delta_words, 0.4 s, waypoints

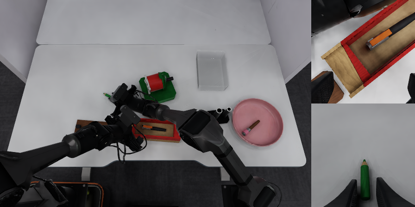R -190 862 414, -77 46 44, 50 2 86, 22. L -89 776 231, 31 90 31, 72 -1 -70, 86. Camera 876, 0 91 41, 100 0 0

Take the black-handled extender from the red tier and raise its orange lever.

R left 1 up 4 away 1 tipaway 1 open 1 L right 0 open 1
